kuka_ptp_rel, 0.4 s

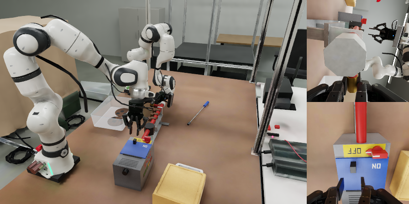R joints 27 -12 10 -143 -14 122 -48, 347 -343 217, 1 -26 -97, 100 6 0, 38. L joints -30 32 4 -147 -110 88 81, 268 119 131, -11 -99 3, 14 1 99, 21. Camera 767 -1175 890, -31 83 -47, 94 35 0

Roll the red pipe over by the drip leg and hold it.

R: GRIP(37.9)
L: PTP_REL {A1 1.88, A2 -1.40, A3 -1.13, A4 -0.83, A5 0.25, A6 -1.75, A7 -16.33}
L: GRIP(0.3)
